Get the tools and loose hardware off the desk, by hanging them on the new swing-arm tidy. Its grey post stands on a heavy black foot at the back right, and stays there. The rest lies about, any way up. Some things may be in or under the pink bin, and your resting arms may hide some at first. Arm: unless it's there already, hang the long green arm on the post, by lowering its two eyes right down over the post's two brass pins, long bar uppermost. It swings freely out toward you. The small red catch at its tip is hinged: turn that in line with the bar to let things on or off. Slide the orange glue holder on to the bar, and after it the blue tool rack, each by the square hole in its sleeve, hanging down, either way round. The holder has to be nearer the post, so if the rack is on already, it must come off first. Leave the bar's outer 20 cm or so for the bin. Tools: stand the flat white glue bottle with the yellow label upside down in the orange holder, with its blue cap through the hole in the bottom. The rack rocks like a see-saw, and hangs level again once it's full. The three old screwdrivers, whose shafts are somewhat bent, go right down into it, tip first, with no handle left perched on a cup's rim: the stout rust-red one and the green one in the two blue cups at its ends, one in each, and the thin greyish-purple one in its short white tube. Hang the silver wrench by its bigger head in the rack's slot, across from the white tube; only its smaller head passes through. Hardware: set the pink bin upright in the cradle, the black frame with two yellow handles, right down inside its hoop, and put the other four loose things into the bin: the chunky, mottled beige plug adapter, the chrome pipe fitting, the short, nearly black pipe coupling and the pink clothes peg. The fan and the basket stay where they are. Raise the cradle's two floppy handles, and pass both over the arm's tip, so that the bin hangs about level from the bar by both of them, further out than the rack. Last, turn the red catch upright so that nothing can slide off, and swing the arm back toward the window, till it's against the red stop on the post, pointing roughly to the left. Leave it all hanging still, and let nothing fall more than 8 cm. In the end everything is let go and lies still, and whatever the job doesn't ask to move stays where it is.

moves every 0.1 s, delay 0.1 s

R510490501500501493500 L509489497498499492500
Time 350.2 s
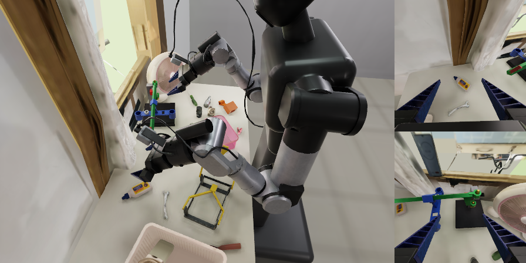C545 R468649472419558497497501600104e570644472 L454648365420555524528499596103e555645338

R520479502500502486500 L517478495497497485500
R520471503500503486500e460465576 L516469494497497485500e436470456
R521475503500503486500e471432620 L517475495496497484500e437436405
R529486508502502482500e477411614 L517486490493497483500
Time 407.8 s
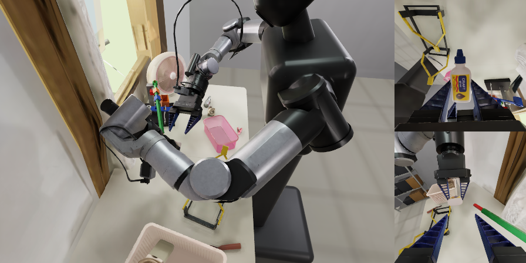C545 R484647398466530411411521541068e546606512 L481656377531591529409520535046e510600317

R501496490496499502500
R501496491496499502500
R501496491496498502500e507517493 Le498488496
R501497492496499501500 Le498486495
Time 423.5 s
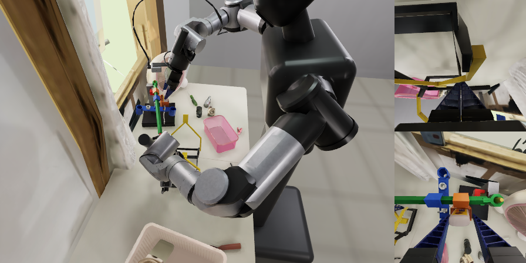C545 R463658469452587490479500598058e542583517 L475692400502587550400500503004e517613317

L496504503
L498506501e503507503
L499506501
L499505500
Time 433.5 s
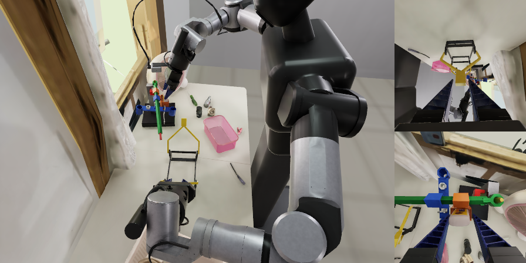C545 R463658469452587490479500598058e542583517 L486663357502567574400500503039e546600288

L500490489
L500481478
L505479481499502505500
L513481491500505509500
L523485502500508513500
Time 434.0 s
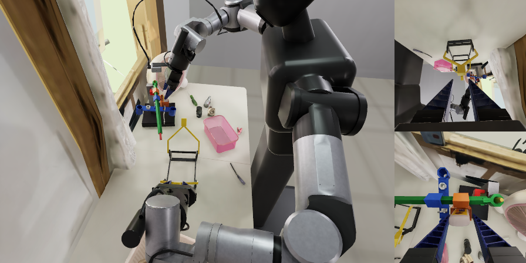C545 R463658469452587490479500598058e542583517 L489655351500567574400493507039e551594285

L527489506499509515500
L530494509499510515500
L529498509498510516500
L529503509498510516500
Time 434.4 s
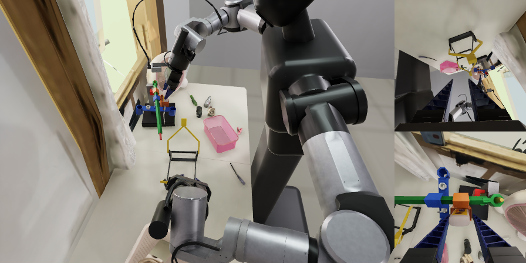C545 R463658469452587490479500598058e542583517 L498652353495568574405473519039e561590282

L529506509499510515500e533510502
L528510509498510515500e533514504
L528511510498510515500
R505491501 L528514510498510515500
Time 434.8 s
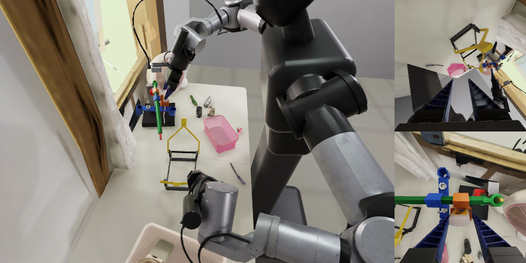C545 R463658469452587490479500598058e543582517 L509655356490568572418453533039e574593283

R509483502 L528517509498510515500
R510478502 L528518510498510515500
R511478501 L528519510497509515500
R508477501 L528521510497509514500
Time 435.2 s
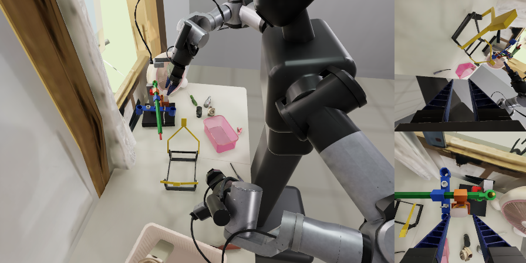C545 R467650470453588490479500598058e545578519 L522664360484568571441436548039e589598287

R506476501 L527521509497509513500
R503485500 L526522509497509513496
R500495500 L526522509497509513500e530508521
L526522509497509513500e530507522
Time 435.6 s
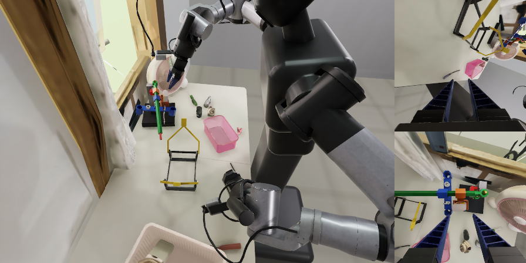C545 R469644471452587490479500598058e547575520 L531672362480568570460429558037e600600293

L526521510497509513500
L527521509496508513500
L527522508496508513500
L517513505498504507500
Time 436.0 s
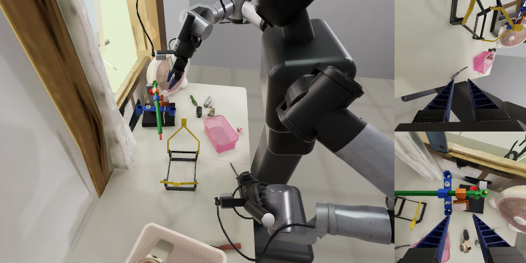C545 R469644471452587490479500598058e547575520 L543682367475568569488427567036e612601302

L515511504498503506500
L516512504496506509500
L518513505497505507500
L510508503498503504500
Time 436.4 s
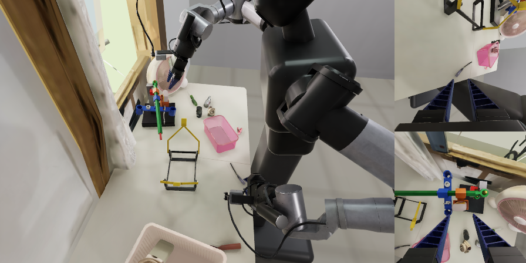C545 R469644471452587490479500598058e547575520 L549687368472567569502429570036e617600307

L509506502499502503500
L509505502498503505500
L510506502498502503500
L508505502499502503500
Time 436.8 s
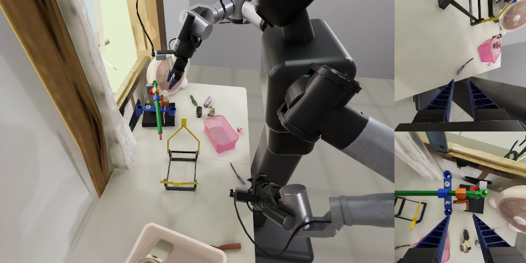C545 R469644471452587490479500598058e547575520 L552689369471567568508431572036e620599310

L506504501499502503500
L506504501499501502500
L506504501499501502500
L506504501499501502500
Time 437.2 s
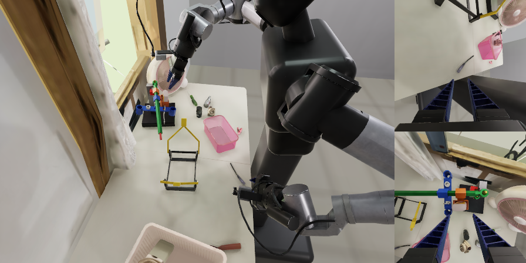C545 R469644471452587490479500598058e547575520 L554690370470567568513432572036e621599311

L505503501499501502500
L503501501493515515500
L501501500487528528500
L500500500485532532500
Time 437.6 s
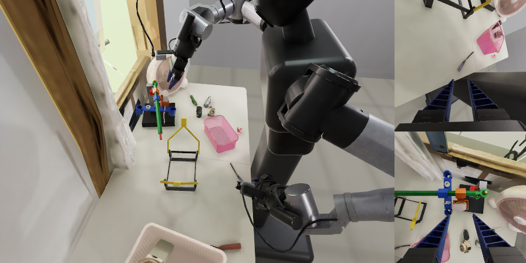C545 R469644471452587490479500598058e547575520 L555691370470567568544447572036e618597308

L501499501485533532500
L501499501485533532500
L506498501483539537500e411479429
L507496499489528526500e448488466
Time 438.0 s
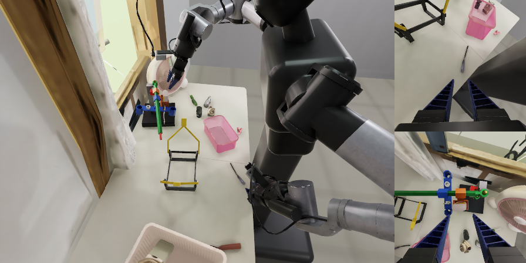C545 R469644471452587490479500598058e547575520 L554692370469568566582484555036e606592294

L505495502498511509500e479495488
hold
hold
hold
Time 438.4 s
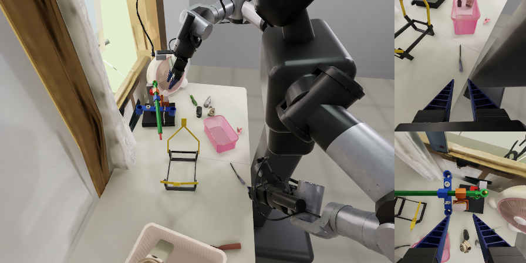C545 R469644471452587490479500598058e547575520 L556691370470567568591500541036e596591288

hold
L497508507
L493515515
L490516517
L491515514
L494511510
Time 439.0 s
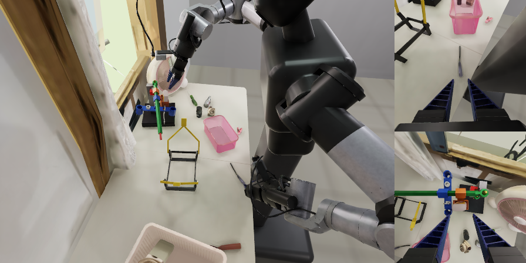C545 R469644471452587490479500598058e547575520 L553697377470567568591499541036e601599293

L496509508
L496508507
L496508506e493510500
L497506505e491507498
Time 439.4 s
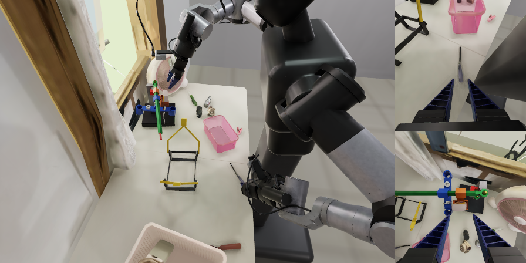C545 R469644471452587490479500598058e547575520 L551700380470567568591500541036e603604296

L499505504
L499505504
L499504503
L499503503
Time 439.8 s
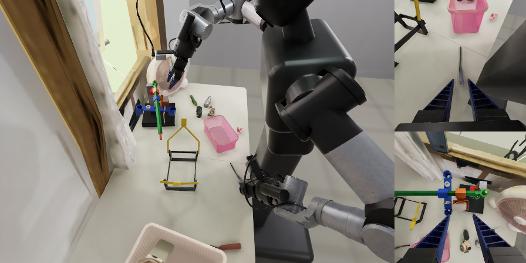C545 R469644471452587490479500598058e547575520 L551702382470567568591500541036e601607297

L499504504
L499503503499500500464
L500502500499500500464
L500500499500499500478e495499496
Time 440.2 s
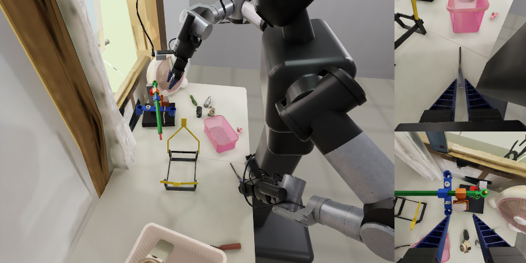C545 R469644471452587490479500598058e547575520 L550703383470568567591500541010e601609298

L500500500500499500490e495499496
L501500501500501501490
L500500501500501500490
hold
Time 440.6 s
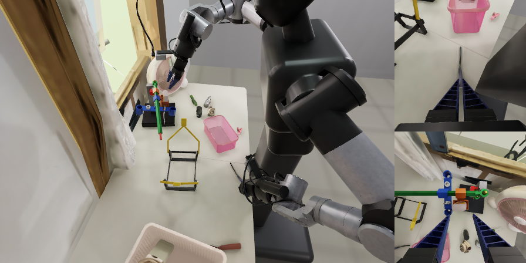C545 R469644471452587490479500598058e547575520 L550703383469567567591500542010e600609297

hold
hold
hold
L500486499
L500471499
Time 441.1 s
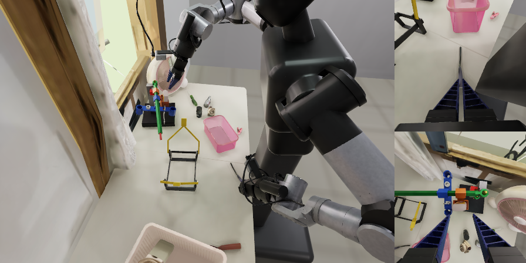C545 R469644471452587490479500598058e547575520 L550701382470568567591500541010e601607297

L498468502503495495490
L497471503506490490490
L493473504506489488490
L491474505506489487490
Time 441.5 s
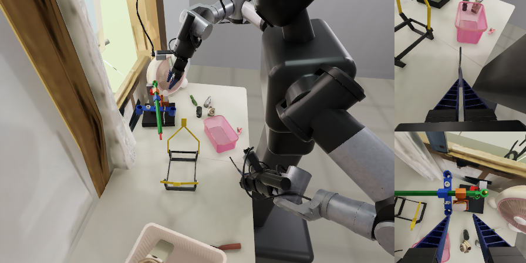C545 R469644471452587490479500598058e547575520 L550691383471568568586488549010e604602296

L485481506506489488490
L483490505506489488490
L475494506506489488490
L471495507506489487490
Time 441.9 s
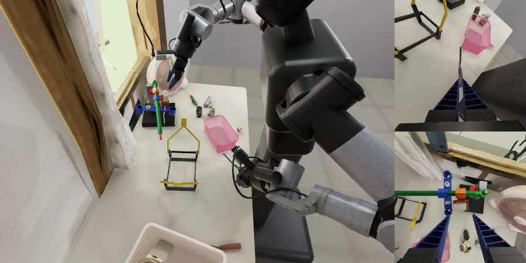C545 R469644471452587490479500598058e547575520 L543684385474568569570464562010e603606298

L467493509505490489490
L466494509504491490490
L466491511504492491490
L466490511504493493490
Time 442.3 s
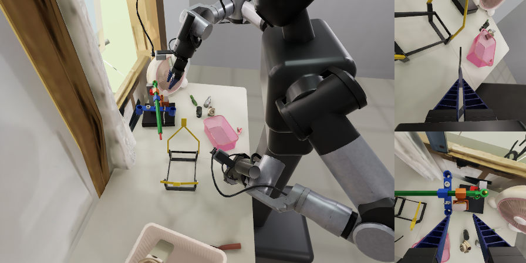C545 R469644471452587490479500598058e547575520 L530682390476567570553448567010e595618301

L468487513504494494490
L469486512503494493490
L470484514503494493490
L470483514503495494490
